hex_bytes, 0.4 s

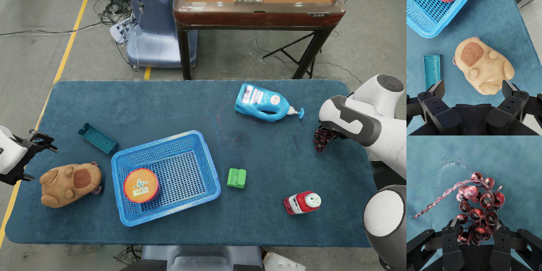R 492 813 353, 1 100 0, 69 0 -73, 45. L -472 598 166, 0 100 0, -49 1 -87, 85. Camera 859, -2 92 39, 100 2 0

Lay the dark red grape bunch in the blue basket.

802804727800800800F237FC7F77FF800800800001
